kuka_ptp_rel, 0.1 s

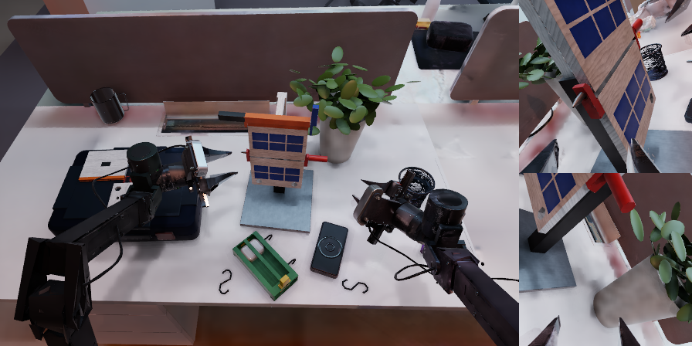R joints -1 85 50 20 -37 -60, 437 -189 198, 75 62 -25, 56 -39 73, 34. L joints -5 112 76 30 64 30, 486 109 221, 36 -93 -5, -87 -31 -37, 38. Camera 4 -4 815, 61 6 -79, 5 -100 -3

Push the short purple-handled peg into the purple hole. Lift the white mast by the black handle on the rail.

R: PTP_REL {A1 -0.09, A2 -1.18, A3 -1.08, A4 -1.08, A5 2.03, A6 2.75}
R: GRIP(33.7)
L: PTP_REL {A1 -0.07, A2 -1.83, A3 -1.34, A4 -0.08, A5 -1.81, A6 2.13}
L: GRIP(38.0)
